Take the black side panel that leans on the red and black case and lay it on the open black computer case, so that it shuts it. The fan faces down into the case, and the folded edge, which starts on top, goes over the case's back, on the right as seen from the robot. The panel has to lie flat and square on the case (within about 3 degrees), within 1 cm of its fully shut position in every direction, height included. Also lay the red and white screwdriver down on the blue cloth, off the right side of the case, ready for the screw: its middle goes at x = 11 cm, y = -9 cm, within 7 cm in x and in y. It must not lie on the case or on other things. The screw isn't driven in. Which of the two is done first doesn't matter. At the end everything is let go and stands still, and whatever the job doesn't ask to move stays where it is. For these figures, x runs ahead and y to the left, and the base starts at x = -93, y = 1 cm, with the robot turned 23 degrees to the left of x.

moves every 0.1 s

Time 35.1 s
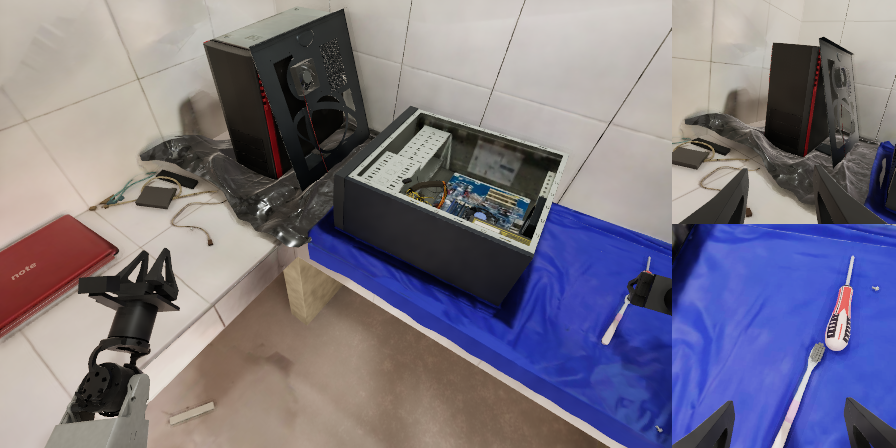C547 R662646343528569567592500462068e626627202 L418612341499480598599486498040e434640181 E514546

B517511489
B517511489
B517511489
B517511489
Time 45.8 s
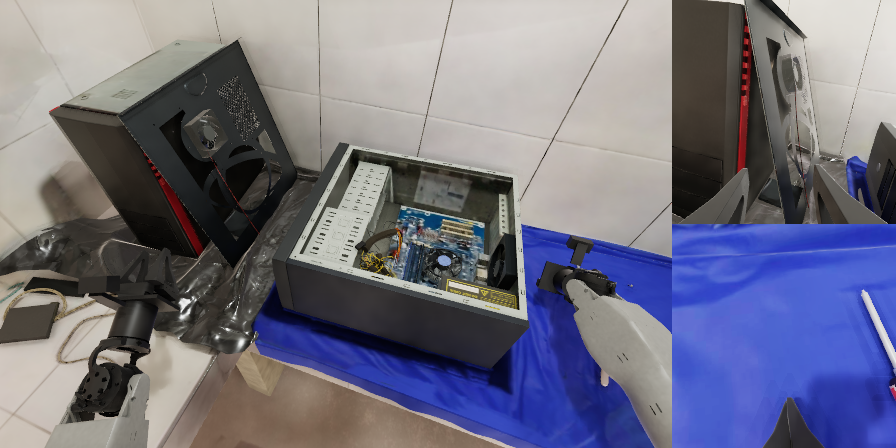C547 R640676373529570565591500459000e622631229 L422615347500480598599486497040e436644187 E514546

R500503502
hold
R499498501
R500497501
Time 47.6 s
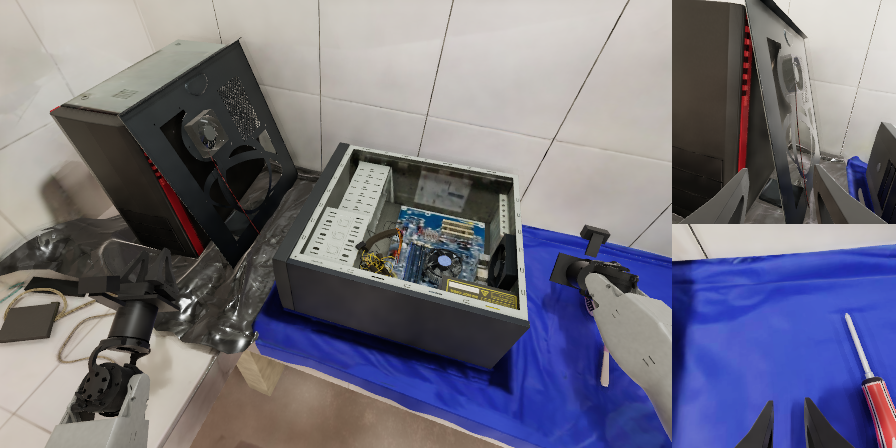C547 R641662369527568568592502462023e627628224 L422615347500480598599486497040e436644187 E514546

R522483464498496499525
R520496466498495499517e532477466
R517501471498496500510e530476471
R514499482
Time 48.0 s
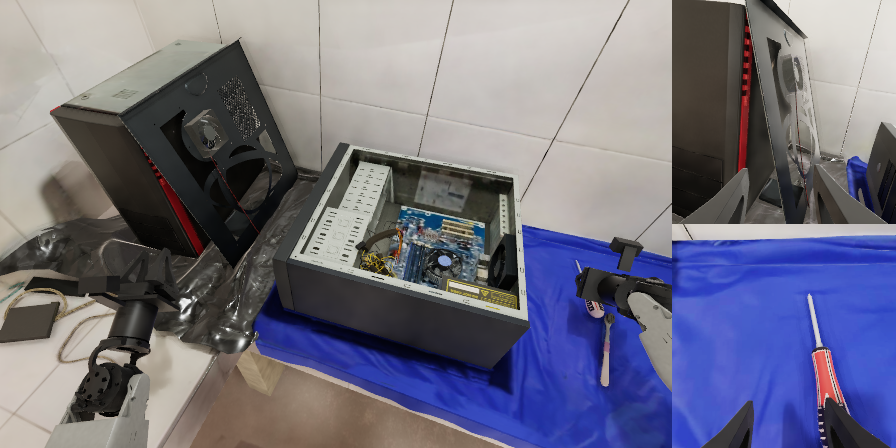C547 R648660357524570568594500466044e637622212 L423615347500480598599486497040e436644187 E514546

R513495487500499499516
R508498488500498500516
R507499486500497500509
R510500487e515483488
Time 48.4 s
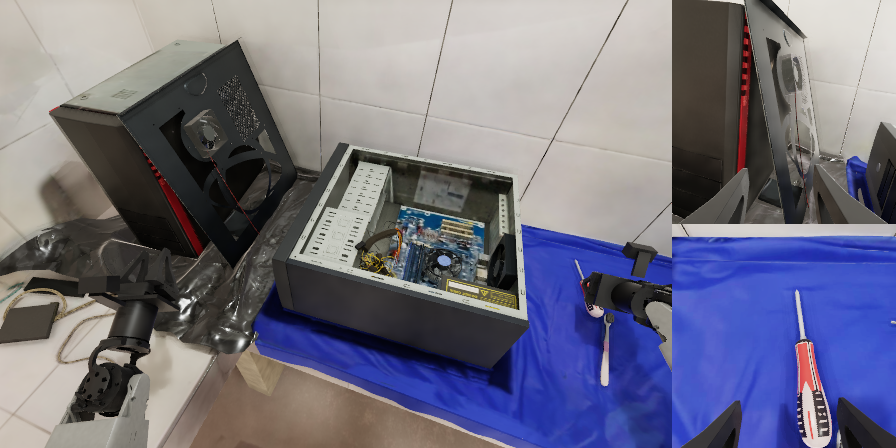C547 R650659354522569569595500469059e641618208 L422615347500480598599486497040e436644187 E514546

R509499489e514483491
R507498491499499500500
R508496493
R506497494500499500500
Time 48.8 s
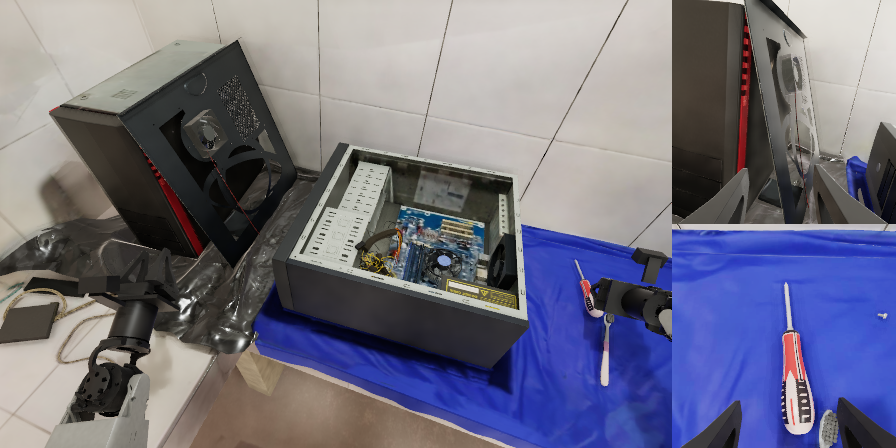C547 R653659351521569569596500470059e645614205 L422615347500480598599486497040e436644187 E514546

R504498493
R504499494
R502500496e505492497
Re504493499
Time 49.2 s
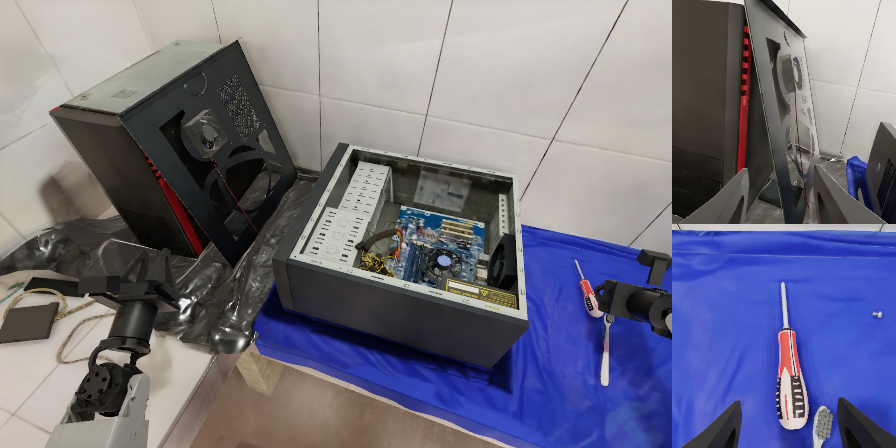C547 R653659349521569569596500471059e646612204 L422615347500480598599486497040e436644187 E514546

hold
R502498500
R501498500
R501498500
R501497500
R501498500
R501498500
R501498500
R501498500
R501498500
R501498500
R504510508496497501500
R507523517492495502500
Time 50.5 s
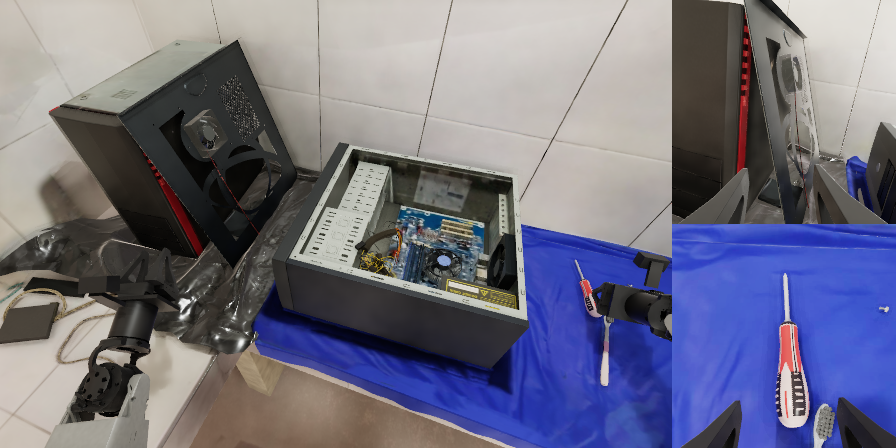C547 R653661349519571568596500473059e646612204 L422615347500480598599486497040e436644187 E514546

R509521518491496502500
R503519517495498502500
R501521516497498501500
R502526512e495500519
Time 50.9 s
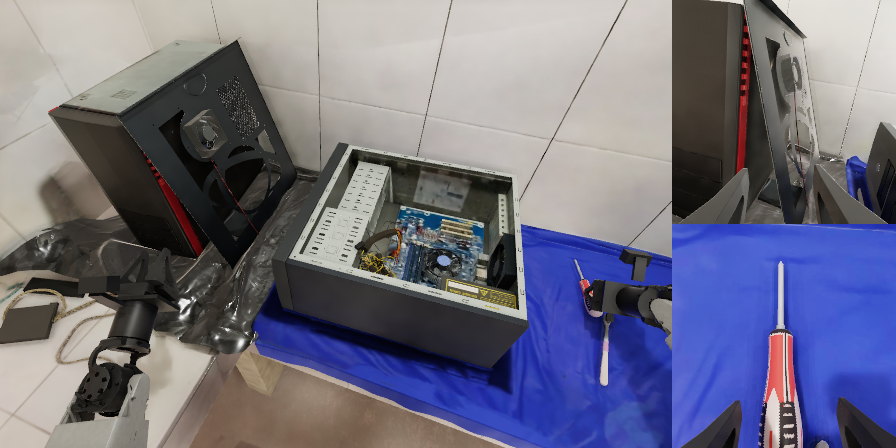C547 R657672356515577561597499477059e644614215 L422615347500480598599486497040e436644187 E514546

R499525509e496500515
R500512507
R501500505
R499498502
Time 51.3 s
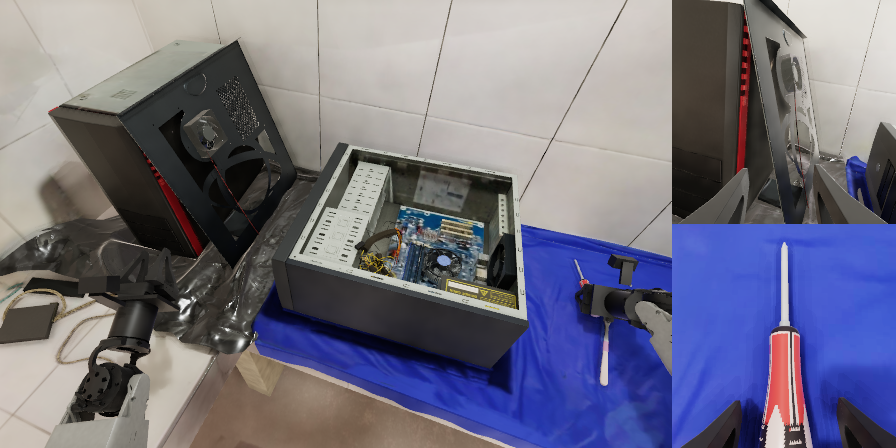C547 R657678357515578561597500477059e643614218 L422615347500480598599486497040e436644187 E514546

R498499500500499500460
R498499500500499500460
R499499500500500500460
R499499500500500500473
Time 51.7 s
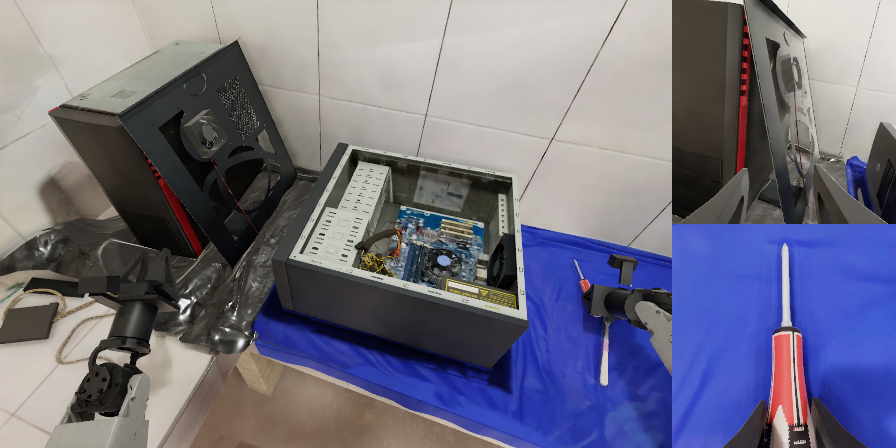C547 R657678358514578561597500477028e643614218 L422615347500480598599486497040e436644187 E514546

R499500500500500500473
R499500500500500500473
R498483502
R498467504
R498472505
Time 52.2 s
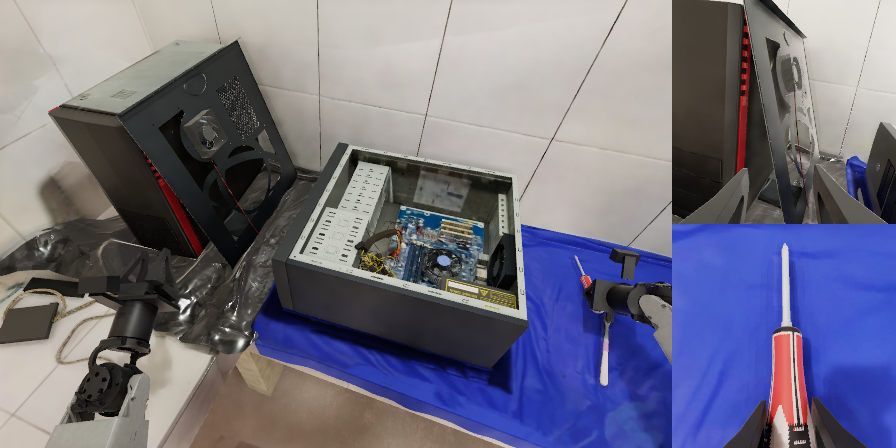C547 R656671358514578561597501477028e644613218 L422615347500480598599486497040e436644187 E514546

R503485503
hold
R499501499
R498501499
R498502498
R499502498
R499502499
R499502499
R498501499
R499501498
R498501498
R498501499
R486500507
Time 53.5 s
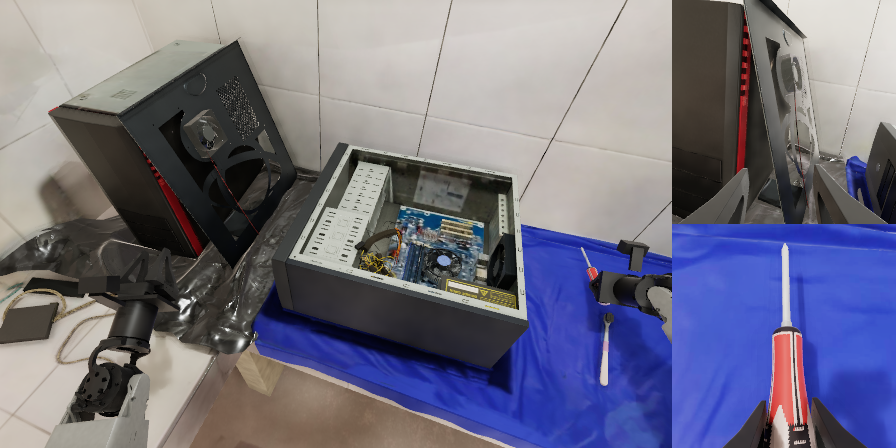C547 R657668360516577562597500476028e644612219 L422615347500480598599486497040e436644187 E514546

R473500515
R466500518
R462498522
R466497522e490502522
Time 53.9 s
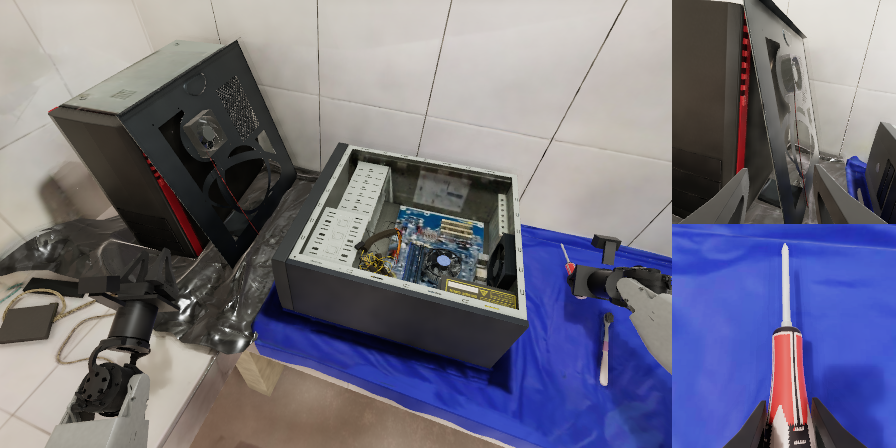C547 R645670366515578561597500477028e640616225 L422615347500480598599486497040e436644187 E514546

R471496520e493499520
R478498517
R485502514
R485508511
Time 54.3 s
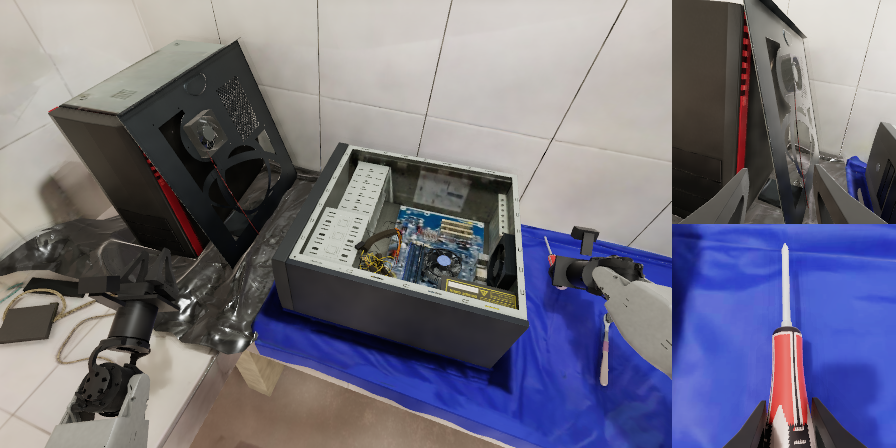C547 R638670372515578561597500476028e637617230 L422615347500480598599486497040e436644187 E514546

R488508507e497497509
R490507505e500495508
R495503505
R502501505
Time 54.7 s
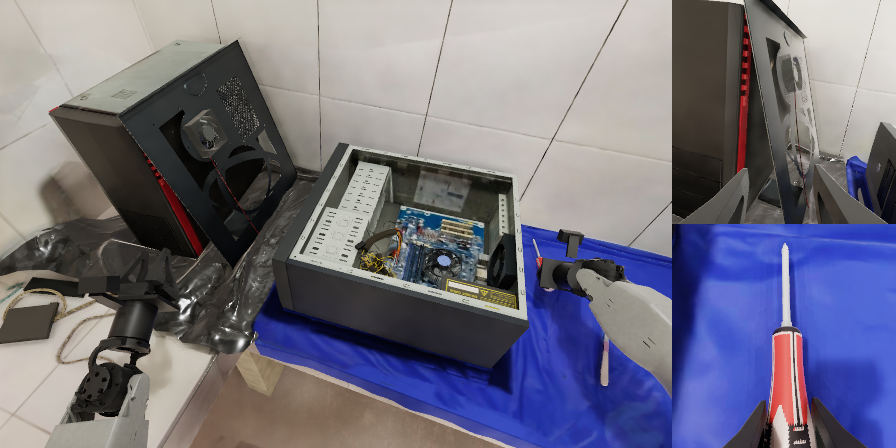C547 R635674373514578561597500477028e636617233 L422615347500480598599486497040e436644187 E514546

R500504503
R497506502
R494507502e501495504
R494506502e502494505
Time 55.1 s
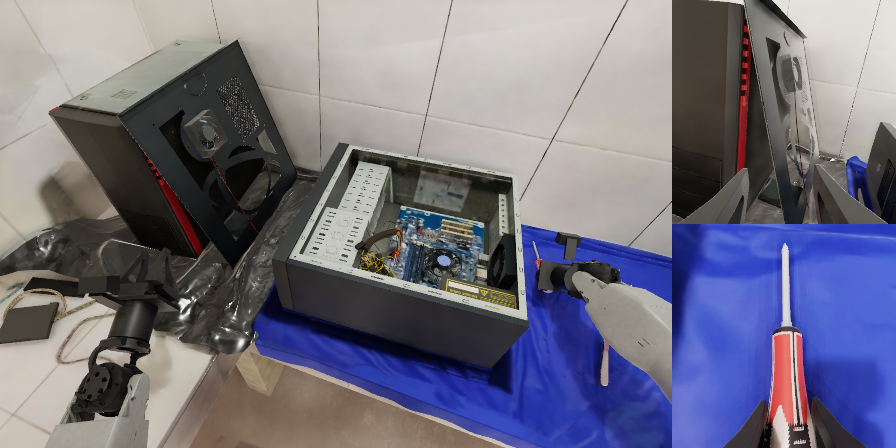C547 R634677374515578561597500477028e636617234 L422615347500480598599486497040e436644187 E514546

R498500502
R501498501
hold
hold
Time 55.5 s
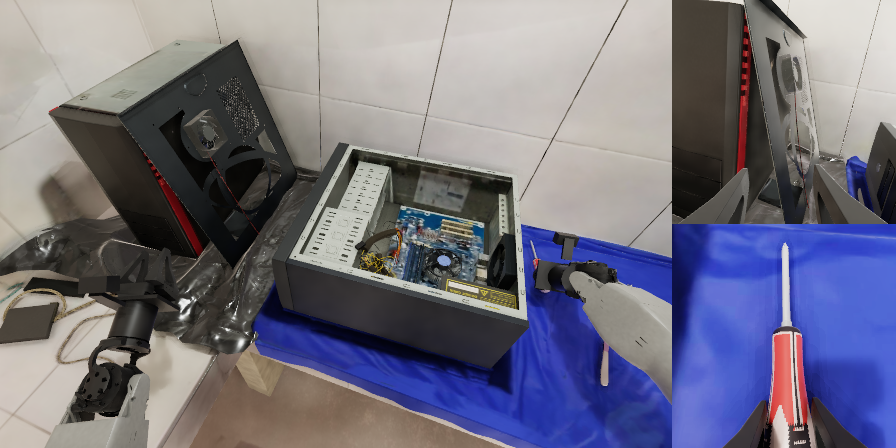C547 R634677374515578561597500477028e636616234 L422615347500480598599486497040e436644187 E514546

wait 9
R500499500500500500525
R499499500500500500525
R499499500500500500522
hold
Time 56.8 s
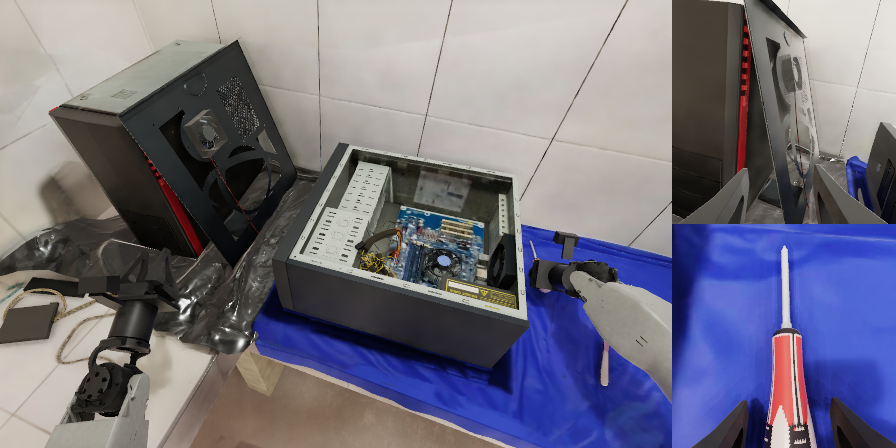C547 R634677374514578561597500477051e636616234 L422615347500480598599486497040e436644187 E514546

hold
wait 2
R499485495 L497500511502502498500
R498471490 L494502521505504495500
R498462487 L492503528507505494500
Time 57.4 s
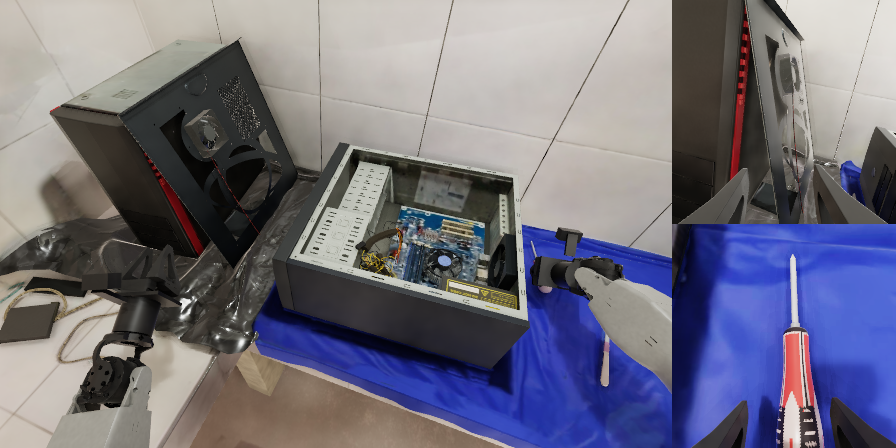C547 R632670373514577562597501477051e638615232 L422617351503477597598482492040e435645191 E514546

R503477490 L495498519505503497500
R504483484502500499507 L494499518504502497500
R502485473503500499507e520485472 L493500521506504495500
R498482467504499500505e523482466 L490504527506505494500
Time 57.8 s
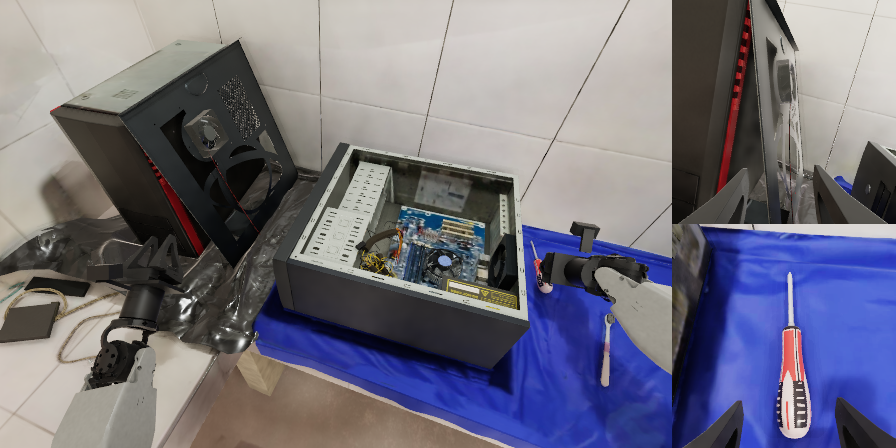C547 R631661367514575565597502478057e644611225 L420619359507470595596476485040e434648201 E514546

R509482465505500498505 L490500529507505495500
R512484464506501497505 L491499528508504495500
R508490460506501497500 L491500528508504494500
R502498472503500499500 L494500518504503496500
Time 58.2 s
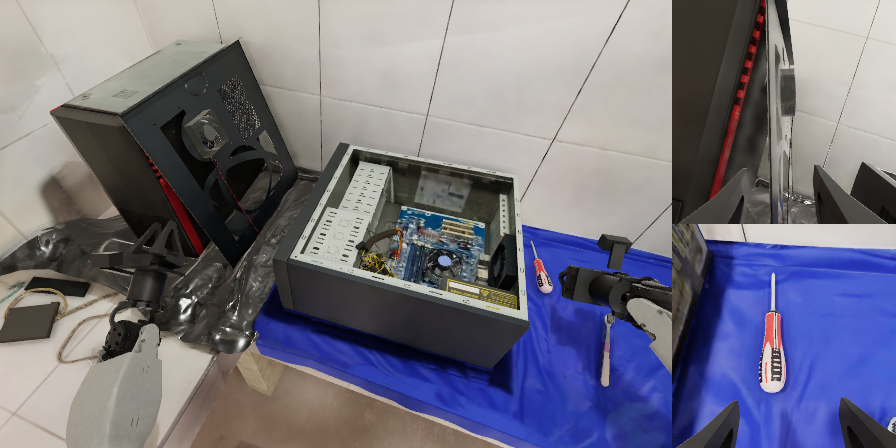C547 R635654354517568571597500477062e651604211 L417620369510460591593470477040e433651213 E514546

R503498473503500499500 L494499518504503497500
R504492470505500499500 L495499521506504496500
R504486467506500498500 L491504526505504495500
R507494473503500498500 L495498519504503496500
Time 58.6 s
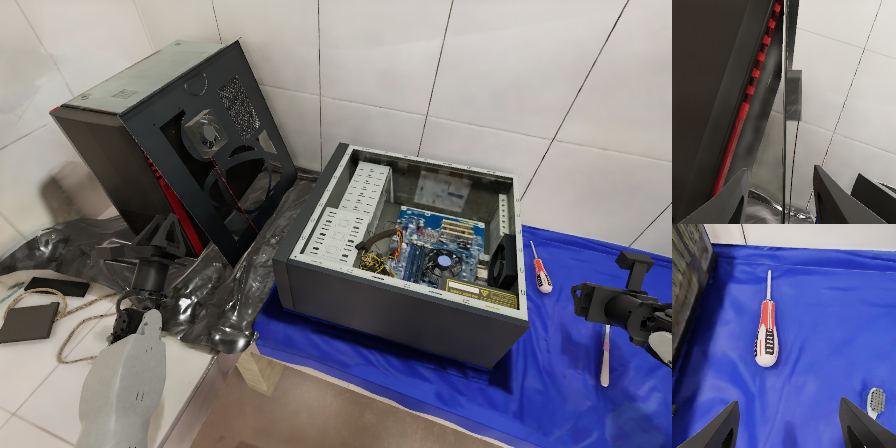C547 R635650344518562576597500477062e655597200 L415622377512454588589466470040e432651222 E514546

R505498477502500499508 L498496509
R502495481503500499508 L500496503
R500495482503500499505e504488482
R503496484502500499500e503489485
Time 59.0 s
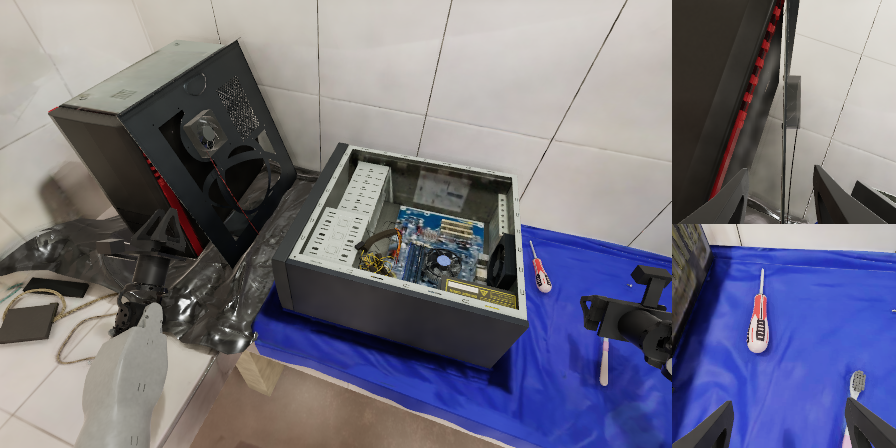C547 R636648337519559579597500477069e658592194 L415620378512452587589466469040e432652225 E514546

R502498486502500500500
R500500488
R501499490501500500500
R501497492
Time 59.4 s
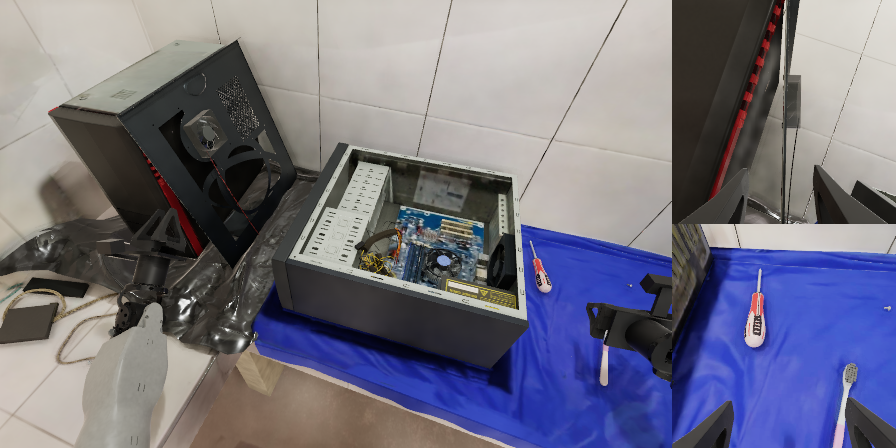C547 R636648333519557580597500477069e659589190 L415621378512452587589466469040e432652225 E514546

R501497491501500499500
R501497492
R501498495
R501499497
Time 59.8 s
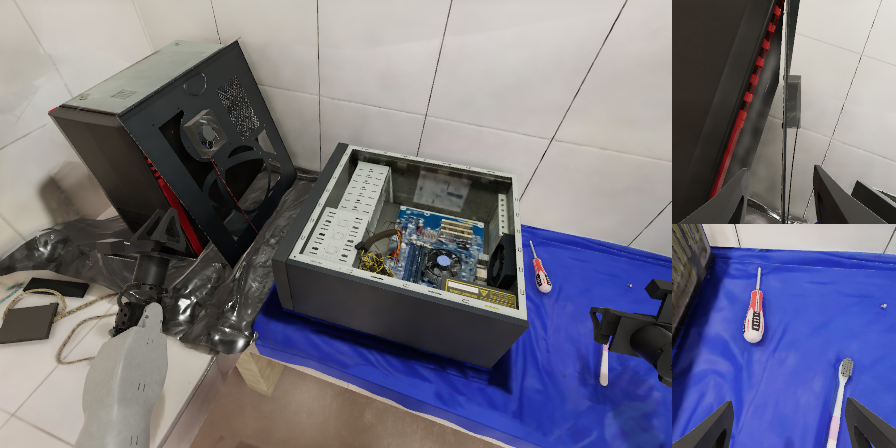C547 R637647331519556580597500477069e660587189 L415621378512452587589466469040e432652225 E514546

hold
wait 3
L505498513
L510498527
L512496531
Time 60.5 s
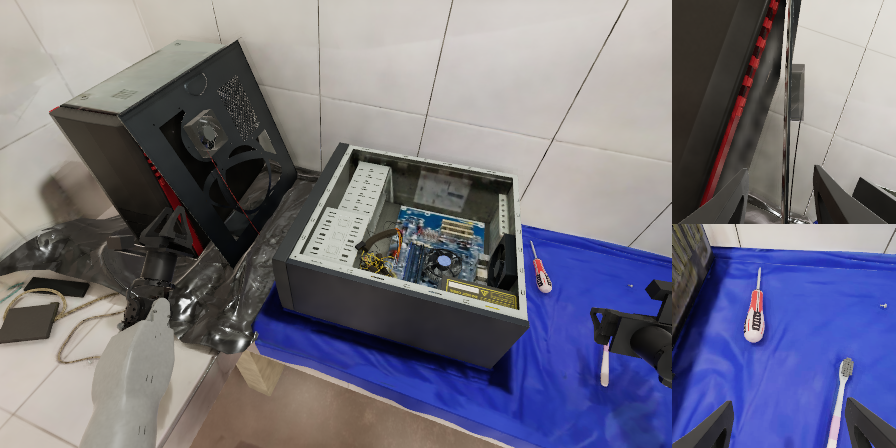C547 R637647331519556580597500477069e660586188 L418623384513453588589465469040e433652229 E514546

L509491528
L506493523
L505497523
L507498522
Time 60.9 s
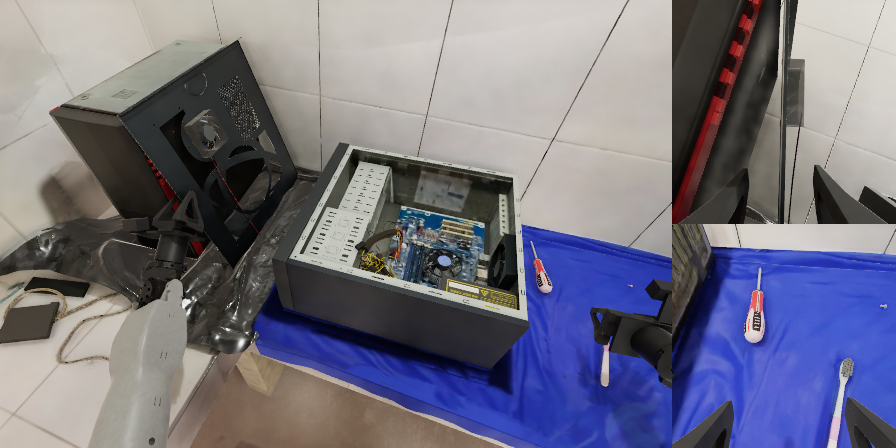C547 R637647331519556580597500477069e660586188 L421621393513453587589466469040e434652238 E514546

L507497523
L504495514
L500495506
L498497501501499501460
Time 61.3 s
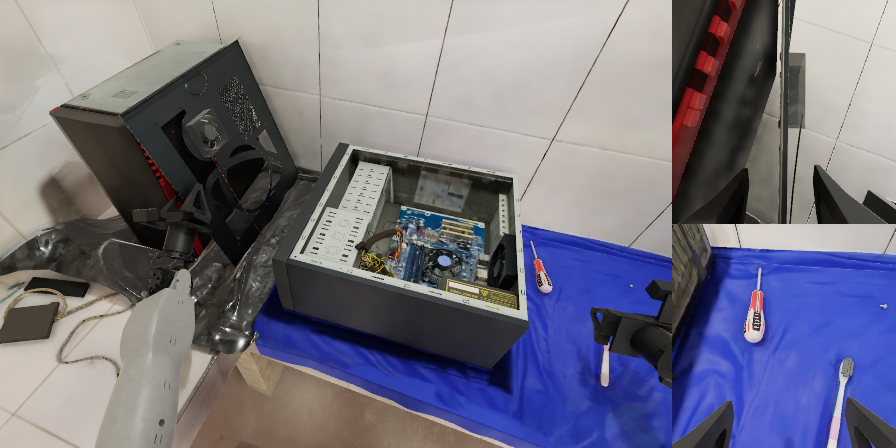C547 R637647331519556580597500477069e660586188 L423620398513452587588466468033e435651244 E514546

L498498500500499501460
L498499500500500500475
L498499500500500500495
L498498500
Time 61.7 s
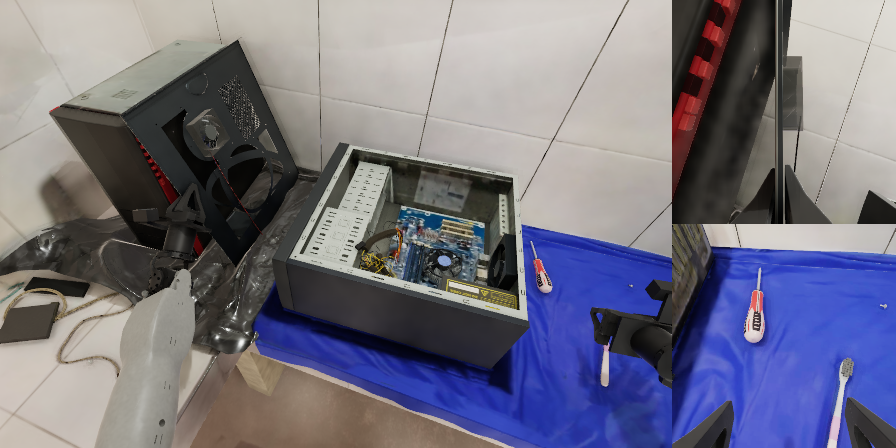C547 R637647331519556580597500477069e660586188 L423620398513451586589467468005e435651243 E514546

L498499500
L499490499
L500481497
L502474495
L502470493
